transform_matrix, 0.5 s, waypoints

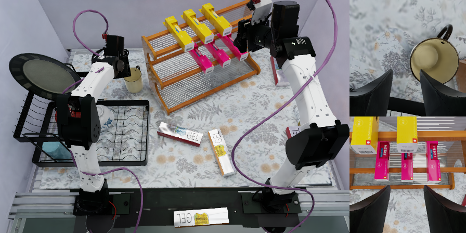R 468 -196 338, 80 41 -43, 46 -89 -1, 52. L 510 266 121, 66 15 -74, 20 -98 -2, 41. Camera -183 23 941, 50 1 -86, -1 -100 -2
right matrix: 0.387 0.455 0.802 0.468 0.189 -0.890 0.414 -0.196 0.902 -0.008 -0.431 0.338; gripper: 0.052
left matrix: 0.725 0.199 0.659 0.510 0.132 -0.980 0.150 0.266 0.676 -0.022 -0.737 0.121; gripper: 0.041

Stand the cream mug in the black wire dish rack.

right matrix: 0.388 0.454 0.802 0.468 0.188 -0.891 0.413 -0.196 0.902 -0.009 -0.431 0.338
left matrix: 0.616 0.364 0.699 0.531 0.236 -0.932 0.277 0.265 0.752 -0.006 -0.660 0.123; gripper: 0.040
